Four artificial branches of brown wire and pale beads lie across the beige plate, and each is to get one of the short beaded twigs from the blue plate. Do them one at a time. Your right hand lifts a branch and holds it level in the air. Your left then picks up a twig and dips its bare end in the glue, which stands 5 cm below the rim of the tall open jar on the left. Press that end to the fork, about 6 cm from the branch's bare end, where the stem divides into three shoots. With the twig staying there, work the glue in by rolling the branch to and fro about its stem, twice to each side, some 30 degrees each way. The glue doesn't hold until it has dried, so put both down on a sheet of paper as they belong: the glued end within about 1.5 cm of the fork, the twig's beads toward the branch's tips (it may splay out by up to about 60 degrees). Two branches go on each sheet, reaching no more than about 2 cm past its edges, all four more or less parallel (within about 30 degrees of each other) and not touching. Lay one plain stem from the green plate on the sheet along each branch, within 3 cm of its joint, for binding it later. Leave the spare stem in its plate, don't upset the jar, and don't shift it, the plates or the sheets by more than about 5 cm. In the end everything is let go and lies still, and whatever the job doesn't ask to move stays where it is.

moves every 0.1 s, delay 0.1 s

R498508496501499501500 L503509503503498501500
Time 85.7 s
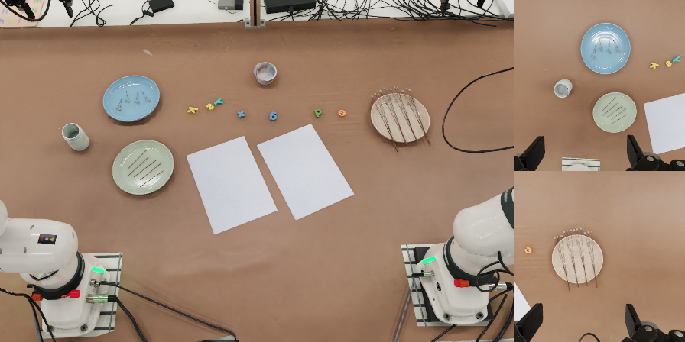C564 R627679454509599489600491503088e630618344 L374668437503599487599498511089e371616330

R496517492502499501500 L505519506505496501500
R491534484505497504490 L511537511510492503489
R487546475507495506490 L516551512514488505489
R482558463509493510481 L520564511516484509479
R480565453510491512491 L520571507517481512489
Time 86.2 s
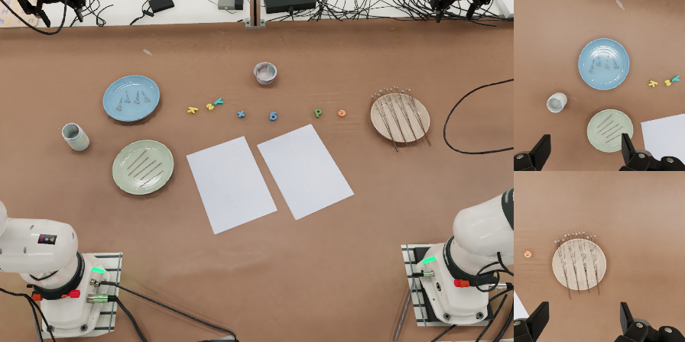C564 R624692453506600494600495507078e631617338 L378682445501600498598499521078e372615328

R480568448511490514482 L520574506516480514480
R482570446513490514491 L520574507516480514489
R483570448514491512482 L519573510514481513481
R483569450515492511491 L518573514514482512490
R481568451516494508483 L519575520513485511481
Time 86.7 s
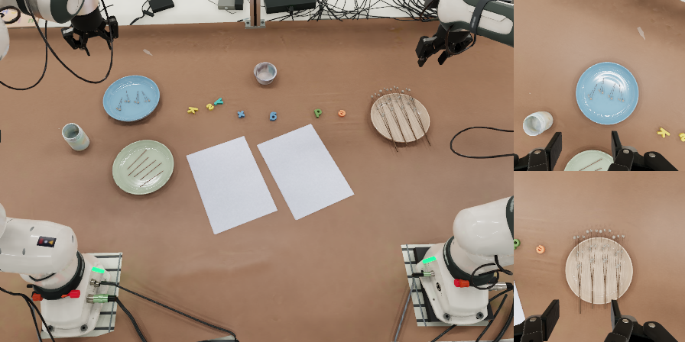C564 R618720439491599507598508519051e632613324 L386711450483598514589509546050e375616329

R480567452516495505491 L520578525514487510489
R480566454516498502484 L521579527515491508481
R481565455515499500491 L522579528517494507490
R483562457513501497486 L519576526517498505486
R486560460510503496494 L515573524517501504494
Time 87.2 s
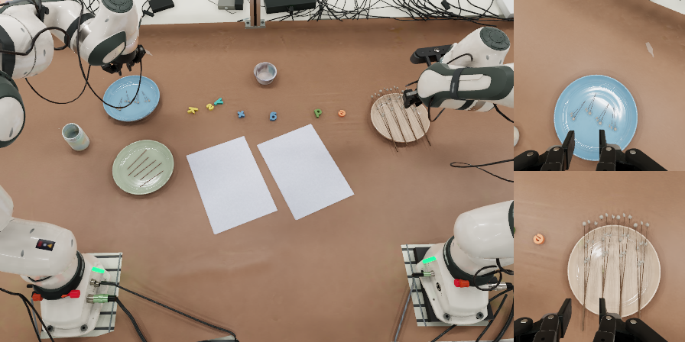C564 R612747424488596525597506523034e632613320 L393742458470591529581509557030e379622343

R490555467507504496492 L510568520516503503492
R493552473504505497500 L506564518514505502500
R496540483502505498500 L503557515511506501500
R498530489501504499500 L501551514509506500500
R500517496500503500500 L500537514507504500500
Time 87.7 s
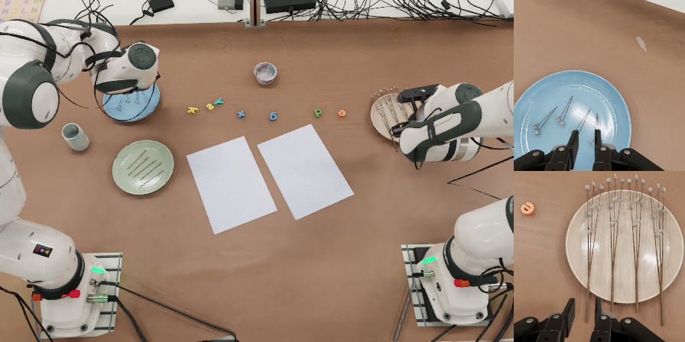C564 R609765413493595531598500521026e628614329 L395767462469584544584503554022e384631356

R501507500501503500500 L501525515506503500500
R501500502501503500500 L503512514504502500500
R500497503501503500500 L504502512504501500500
R500497503 L504497511503501500500
R501497503 L503495509503501500500
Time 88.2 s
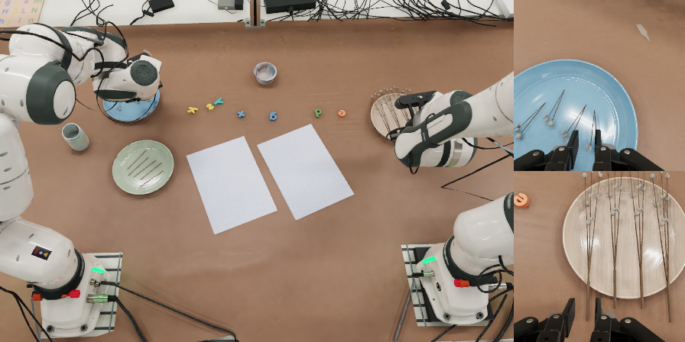C564 R609768412494595531598500519026e626615334 L395775464470583546585501552022e386637362

R502497503 L502495508503501500500
R502498502 L502496507503501500500
R501498501 L502497505
L502499503
L501500502
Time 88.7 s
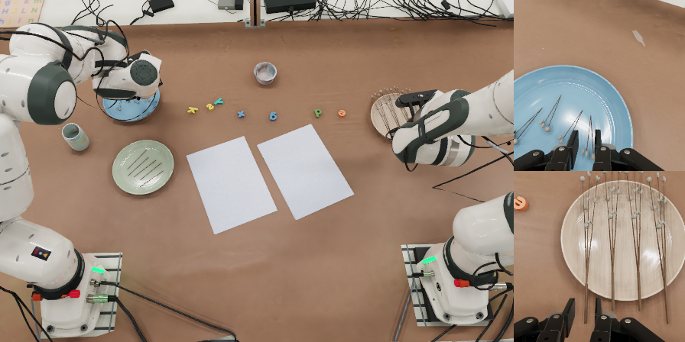C564 R610767413494595532598500518026e626615333 L395774466471582549586500552022e386637362

hold
hold
hold
hold
hold
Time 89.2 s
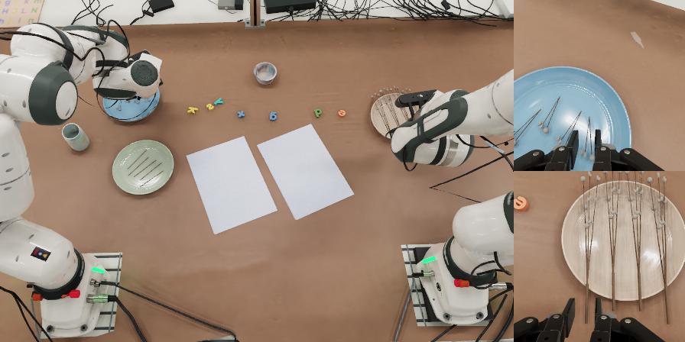C564 R610767413494595532598500519026e626615333 L395774466471582549586500551022e387637362

hold
hold
hold
R499505498 L500505506
R499511496 L499510513
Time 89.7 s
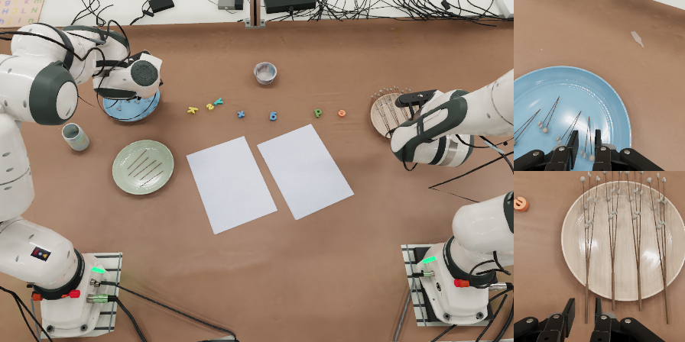C564 R610767413494595532598500519026e625616334 L395774466471582549586500551022e387638362

R500518496501501500500 L499516513
R501526495 L498520510
R499531496 L498520506
R496533497 L498517502
R494529499 L498510498
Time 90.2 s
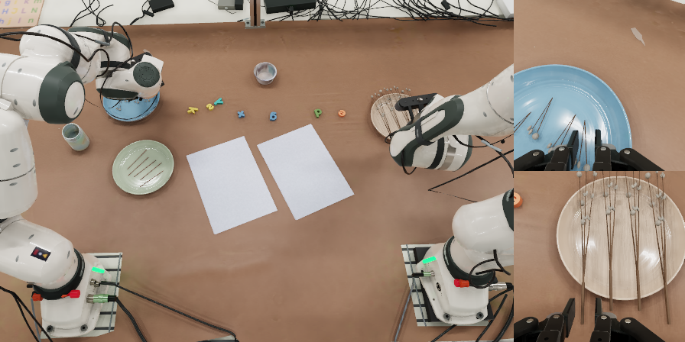C564 R611772412496594533598498518026e626617340 L395780469471582549586500551022e388641365

R494524501 L498503494
R494517500 L498499494
R495512499 L498499494
R496509499 L498499494
R496507499 L499499494
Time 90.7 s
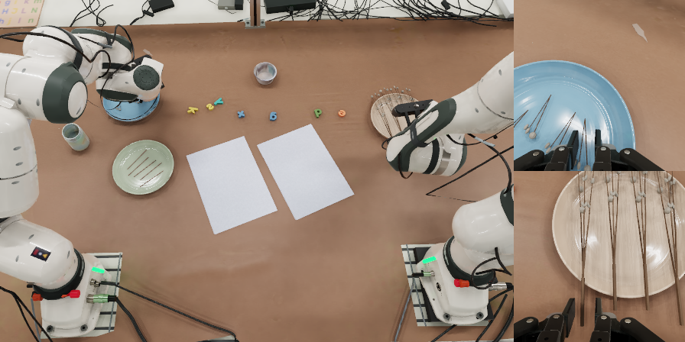C564 R610776411496595532598498518026e626620347 L394781469471582550586499551022e388642366

R497506499 L499499494
R497506499 L499499494
R497506499 L499499494
R497506498 L499499494
R498506498 L499499494
R499504498 L499499494
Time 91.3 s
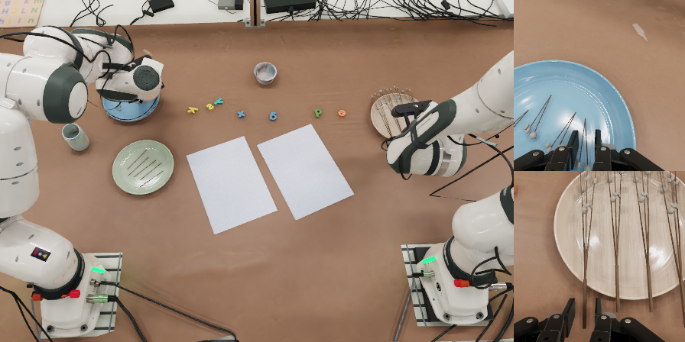C564 R609778412495594533598499518026e626621349 L394781469471582550586500551022e388642366

L499499495
L499499495
R500498501 L499499497
R499497501 L499499497
R499497501 L499499498
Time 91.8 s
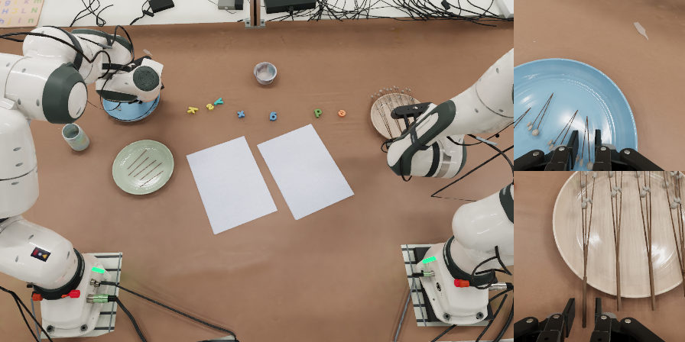C564 R610779411495594533598500518026e626622350 L394781468471582549586500551022e388642366

R499497501
R499497501
R499497501
R499497501
R499498500 L500499502
R500498500 L500499502
L500499502
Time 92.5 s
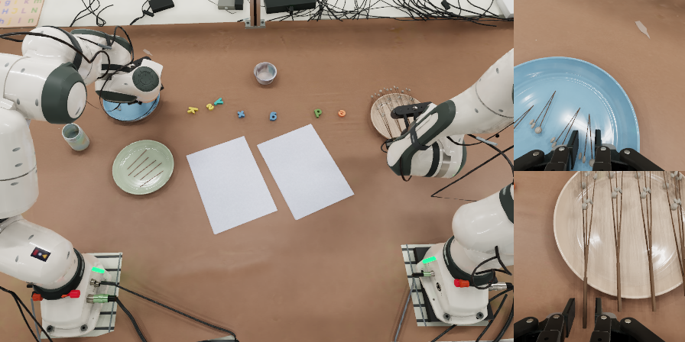C564 R609778411495594533598499518026e626621350 L394781467471582549586500551022e388642366

L500499502
L500499502
L500499502
R500500498 L500499502
R500500498 L500499502
R500501498500500500474 L500499502
R500501498500500500474 L500499502
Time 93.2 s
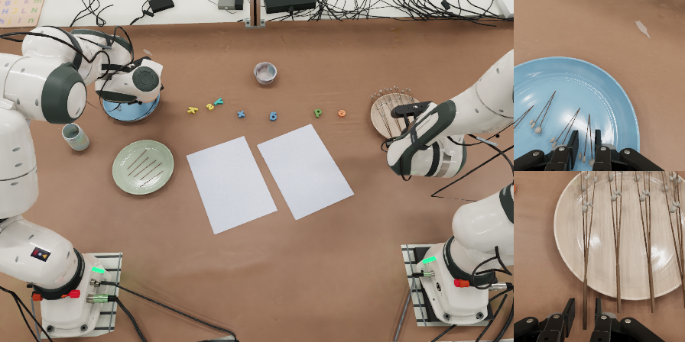C564 R609778412495594533598499518024e626621350 L394781467471582549586500551022e388642366

R500501498500500500476 L501500502
R500501498500500500491 L501501502
L501503503
L501504503
R500493499 L501505504501501501500
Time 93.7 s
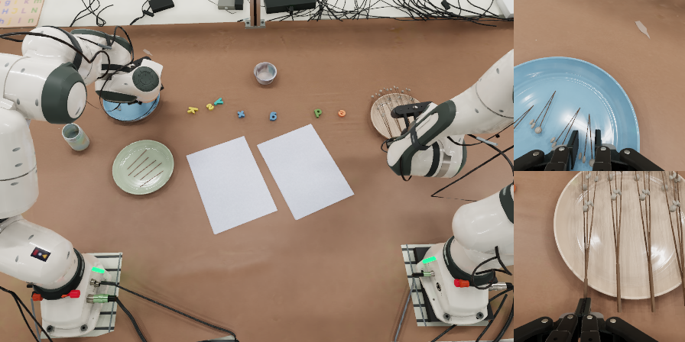C564 R609778412495594533598500517003e626620348 L394781467471582549586500551022e388642366

R500485499 L501507504
R499470504 L501508504
R497455509 L501509505
R483450512501497500497 L501511505
R470449513501495500497 L501512506
R450457510501491500497 L501513506
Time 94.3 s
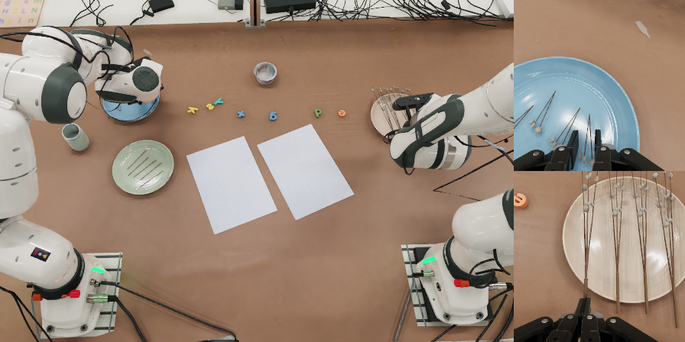C564 R605766414493594533598500521003e625616335 L394781467471582549586500552022e388642366

R438467509500489500497 L502514506
R430470508500487500497 L502515506502501501479
R425470508500486500497 L502515506502501501479
R423465507500485500497 L502515506501501501479
R423460505500484500497 L503515506501501501493
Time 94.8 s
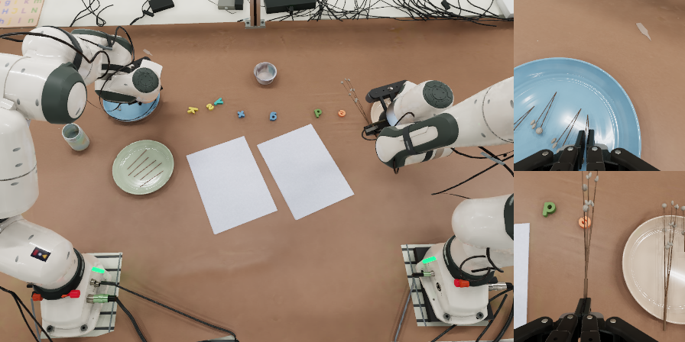C564 R581755413488594532593499536003e620614319 L394781467470582550585499552007e388642366

R422455502500484501497 L503515506500502501494
R421452500500484501497 L503515506500502501494
R421450498500484501497 L503507506500501501494
R422449497499484501497 L503499506499500502494
R422449496499484501497 L500483503495499504494
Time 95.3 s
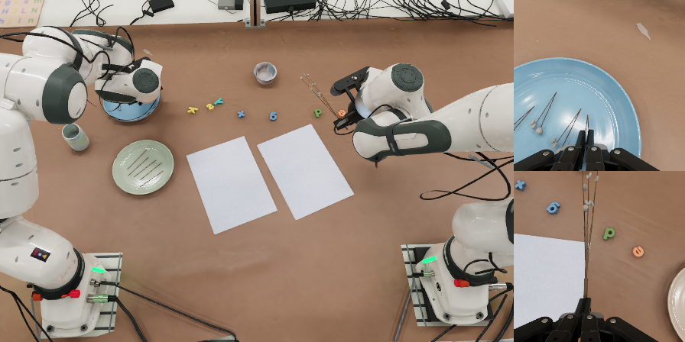C564 R554740410483594529584499554003e618614311 L394781467470581550585499552007e388641365

R422449496499484501497 L497466499491498507494
R422448496499484501497 L490459492486504508494
R422448495499484502497 L483454484483510507494
R421448495498484502497 L476458476481516506494
R420449495497483503497 L471465468479519505494
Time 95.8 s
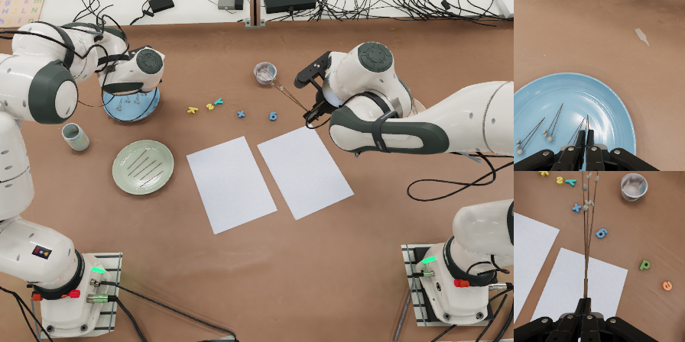C564 R530722406479594527572496570003e617614309 L391770468466585540588513546007e384636361

R418451495496483503497 L470471463479521505494
R417453496495483504497 L472474462479523505494
R424459498495485504497 L475475462480525505494
R430464499494487504497 L476475462480527505494
R444473502493490504497 L476475462481528504494
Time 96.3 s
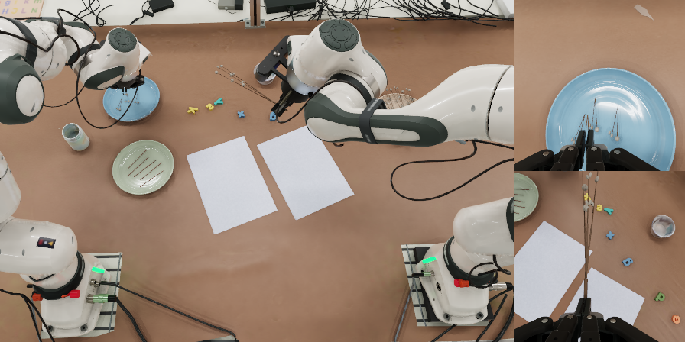C564 R507705401476594525558493581003e616614315 L381762459470591528595527515007e375628353

R455480503493493505497 L476476462481529503494
R468487505494495505497 L475477462482530502494
R477492505495497504497 L475479463482531502494
R483494504495498503497 L475481463483531501494
R485494503495498503497 L476483463483531501494
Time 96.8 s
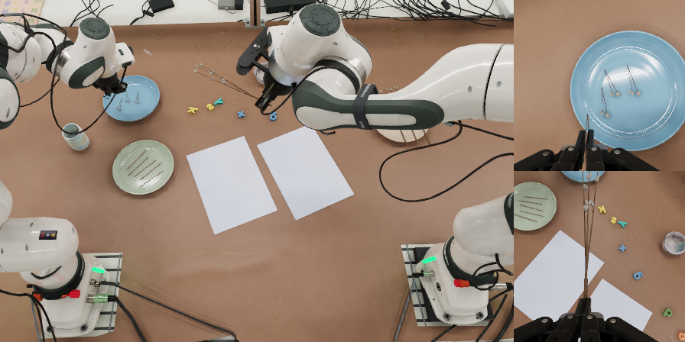C564 R500702401474594522554495584003e616615323 L371755449475595517592529474007e371622345

R485494503496498504497 L477485463483531500494
R484493504496498504497 L477486463483531500494
R486495503496498504497 L477488464483530500494
R489497503496498503497 L477489464484530500494
R494500502497499502497 L477490465484530500494
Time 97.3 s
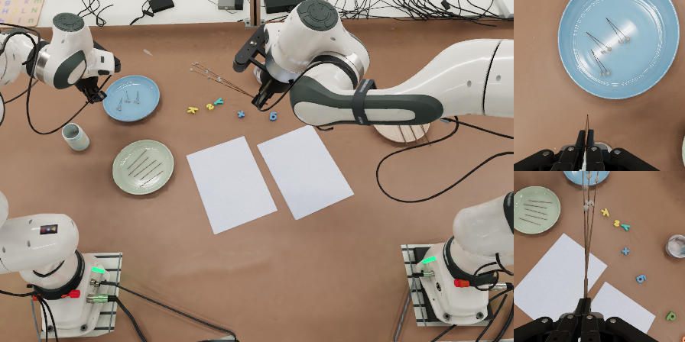C564 R497700401472594519553499585003e615615326 L361752439478597506575520437007e368619339

R498501501 L477491464484530501494
L477491464484529502494
R502499499 L478492464484529503494
R503498499 L477492465486529505494
R503498499 L476493466487529506494
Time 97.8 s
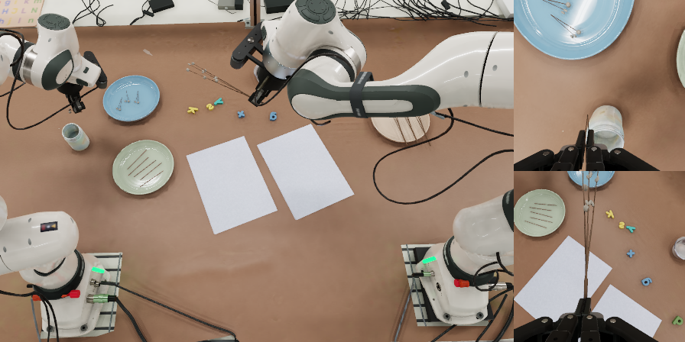C564 R495701401470594517552501585003e615616329 L352751428476597495547507412007e368617335

R504499500 L476497470490526507494
R504499500 L477500472492523507494
R504499500 L482504479494517506494
R504499499 L488508485496512504494
R503499499 L493505491498508502494
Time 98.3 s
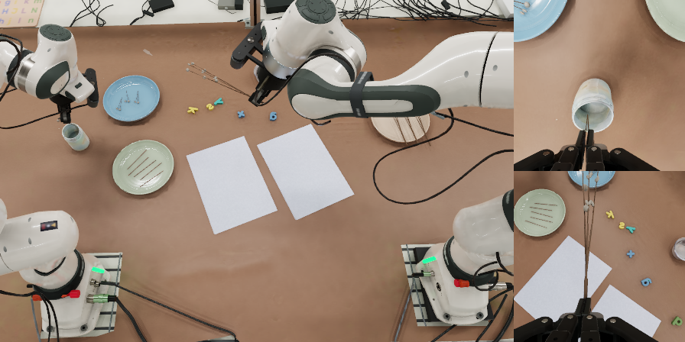C564 R495700402470594517552501585003e615616329 L346754420467594492526500403007e368617332

R503500498 L496502495499506500494
R502501498 L497500498500505500494
R502502499 L496499499500505500494
R501502500 L496498499500504500494
L496498498500504500494
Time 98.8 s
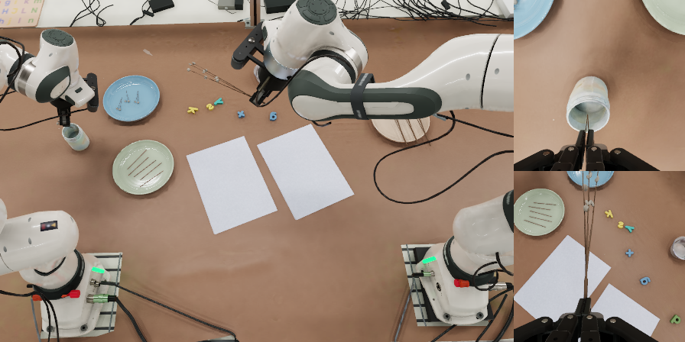C564 R496700401471594518553500585003e615616328 L345754420467594492523500403007e368617332

L497498498500503500494
L498498498
L499497498
L500497498
L500497499
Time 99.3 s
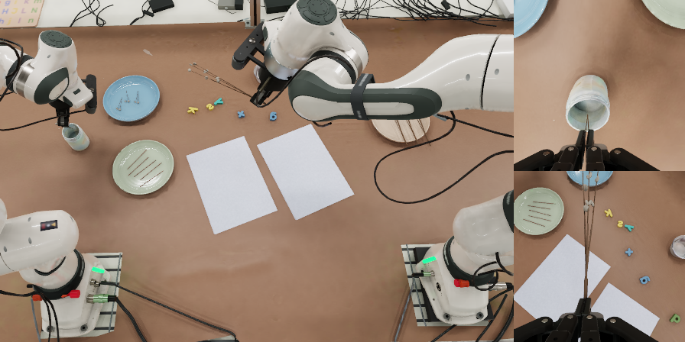C564 R497700401471594518553500585003e615616328 L344755419467594493521500402007e368616332

L500497499
hold
hold
hold
hold
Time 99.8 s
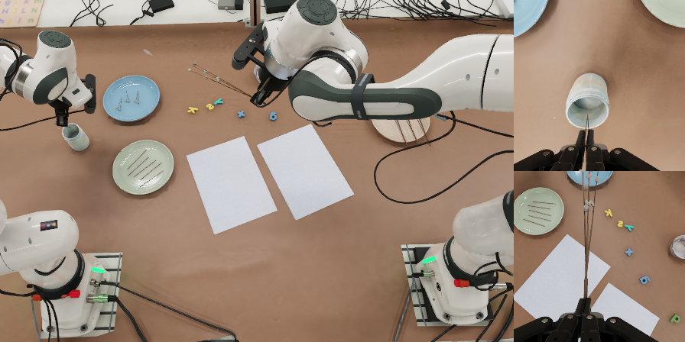C564 R496700401471594518553500585003e615616328 L344754419466594493521500402007e368616331

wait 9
L501504503
L501506504
L502508506
L502508506
L502511507
L502514507
L502514508
L503516508
L503516509
L502515509
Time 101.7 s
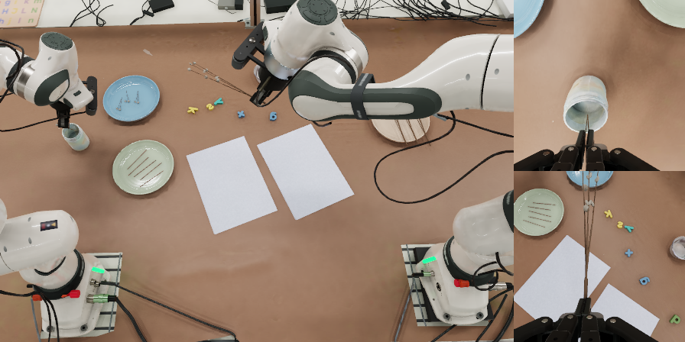C564 R496700401471594518553500585003e615616328 L345756419467594493519499402007e367617332

L502515510
L502516510
L502515510
L501515510
L501516510
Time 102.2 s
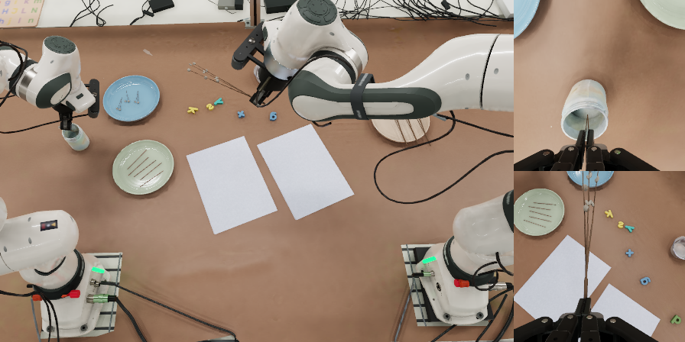C564 R496701401471594518552500585003e615616328 L345759419467594493519499402007e367617335

L500514510
L500515510
L500516510
L499515510
L499516510
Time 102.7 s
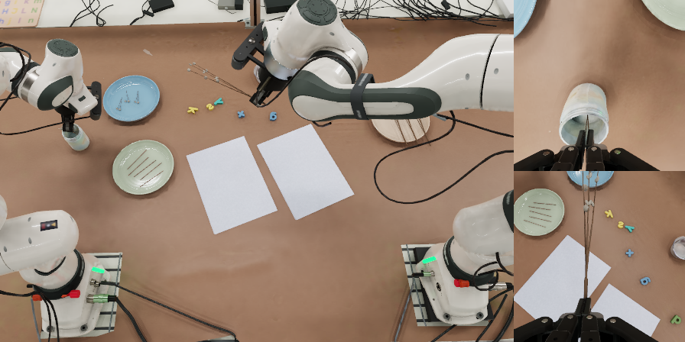C564 R496701401471594518552500585003e615616328 L346762419467594493519499402007e366618337

L499516510
L499515510
L499516509
L499516509
L499515509
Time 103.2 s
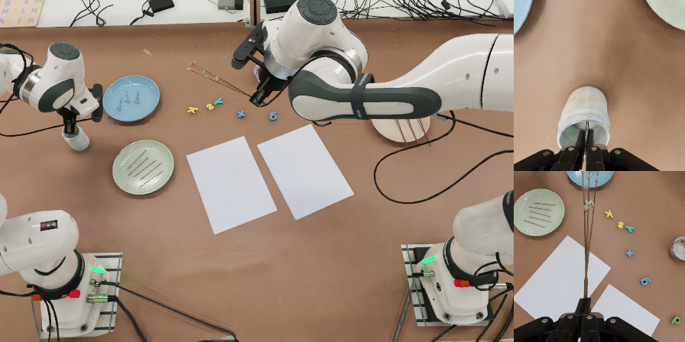C564 R496700401471594518552500585003e615616328 L346765419467594493519499402007e365619339

L499515509
L499514509
L500514509
L500514509
L500514509
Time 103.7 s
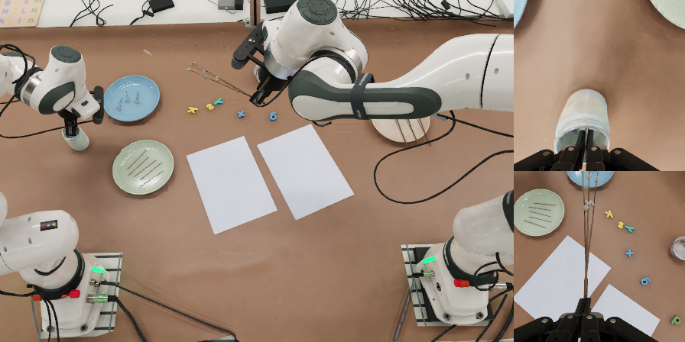C564 R496700401471594518552500585003e615616328 L346767419467594493519499402007e365620341

L500514509
L500514509
L500514509
L500512507
L501511506
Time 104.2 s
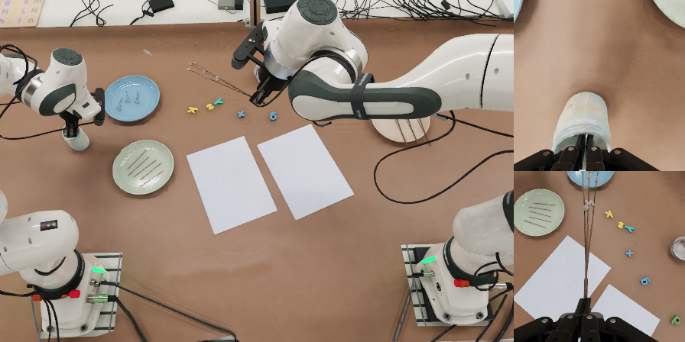C564 R496700401471594518552500585003e615616328 L346769419467594493519499402007e364621342

L501509506
L501508506
L501508506
L501508506
L501508506
L501508506
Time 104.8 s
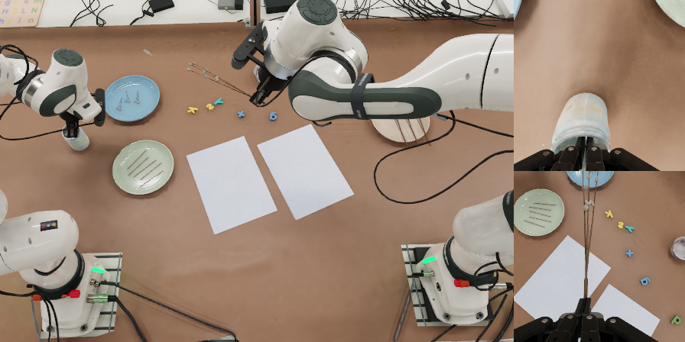C564 R496700401471594518552500585003e615616328 L346770419466594493520500402007e364621343

L501508506
L501508505
L500500500
L500500500
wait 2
L501489495
L501478489499501500494
L501467488
L500455487
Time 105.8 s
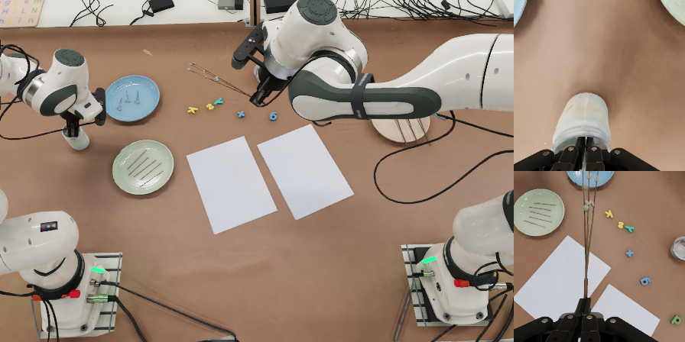C564 R496700401471594518552500585003e615616328 L345769420466594494520501402007e365620341

L503439484
L505426481499502500494
L517420479501508498494
L528419477503514496494
L541423477504522492494
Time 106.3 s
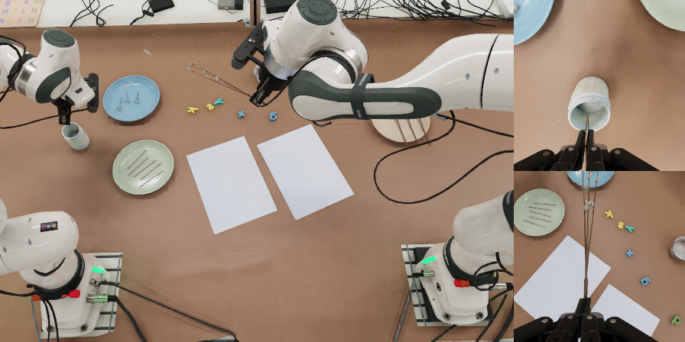C564 R496700401471594518552500585003e615616328 L348748421467594497516502401007e369615326

L547427476505526489494
L551432480504528487494
L552435484503529486494
L554436488502529486494
L556435492501529486494
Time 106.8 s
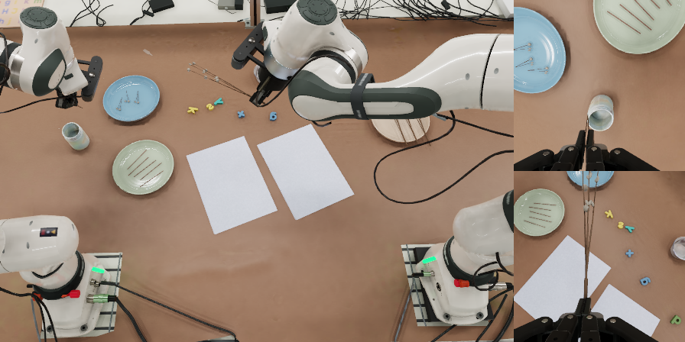C564 R496700401471594518552500585003e615616328 L367724421482598512483509402007e373612304

L558435493500529486494
L559434493500530486494
L563436492499531485494
L567440489498532484494
L574448487496532483494
